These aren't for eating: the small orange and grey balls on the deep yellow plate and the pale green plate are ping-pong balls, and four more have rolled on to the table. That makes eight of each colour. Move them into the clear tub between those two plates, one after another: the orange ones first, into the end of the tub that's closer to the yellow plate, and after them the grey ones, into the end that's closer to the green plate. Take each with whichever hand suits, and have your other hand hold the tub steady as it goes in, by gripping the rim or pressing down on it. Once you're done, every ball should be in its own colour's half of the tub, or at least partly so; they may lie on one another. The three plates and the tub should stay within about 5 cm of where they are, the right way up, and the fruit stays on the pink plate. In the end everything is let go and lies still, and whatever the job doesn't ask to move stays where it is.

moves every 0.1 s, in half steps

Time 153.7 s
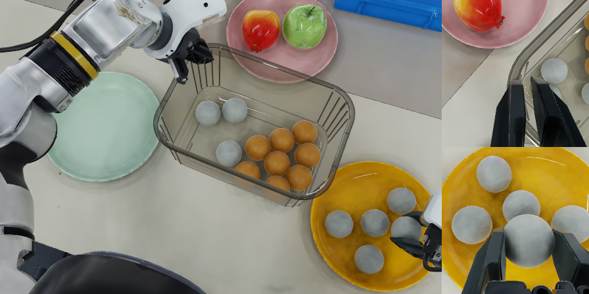C569 R561659284442572537556504583033e564613230 L497644343554581521537500407007e447605296

R437400570499496511490
R436404568499498509490
R430408570498500507490
R425412571
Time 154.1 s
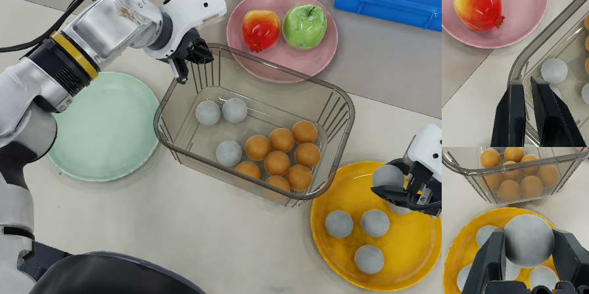C569 R550642297438570535554506584033e563607236 L497644343554581521537500407007e447605296

R423438559499502503490
R429460551
R430472544502504499490
R450476534
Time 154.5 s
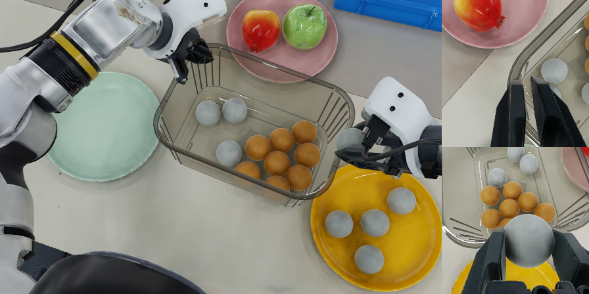C569 R538636305439571535556506583033e561605244 L497644343554581521537500407007e447605296

R447492530
R438504535504502501490
R423508540
R447502530
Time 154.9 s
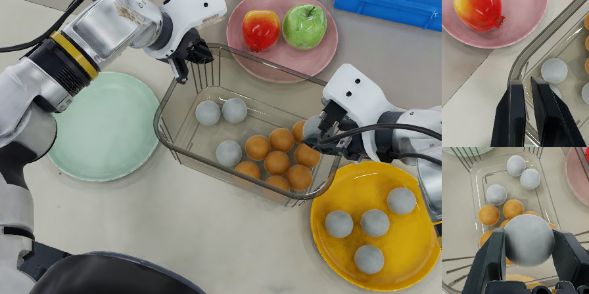C569 R528639311440571536557506582033e559606249 L497644343554581521537500407007e447605296

R450510527504504499490
R442520530504504499490
R430528532504504499490
R449520523
